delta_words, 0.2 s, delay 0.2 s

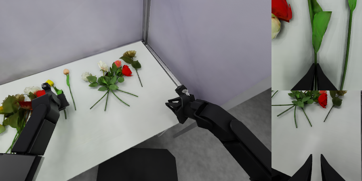R 148 476 209, -54 64 54, 71 0 71, 16. L -379 589 245, -19 93 32, 86 0 51, 4. Base. Camera 607, 1 87 50, 100 -1 0

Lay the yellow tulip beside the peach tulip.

R right 0 tipaway 0 open 1 L right 3 up 2 away 7 tipaway 0 close 4 B500500500
